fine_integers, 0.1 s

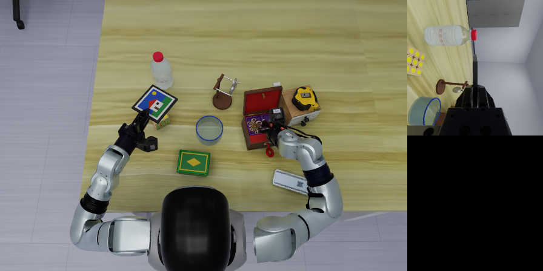R 345 -184 102, 70 14 -70, -21 98 -1, 21. L 319 160 192, 91 -38 -17, 16 -7 98, 6. Camera -32 7 975, 35 0 -94, 4 -100 2
34537,-18437,10228,-2511,23324,931,2141,31858,16025,19215,15219,10090,8546,603

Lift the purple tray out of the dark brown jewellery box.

34445,-18354,10051,-2519,23423,1048,2020,31861,16008,19226,15214,10079,8545,0
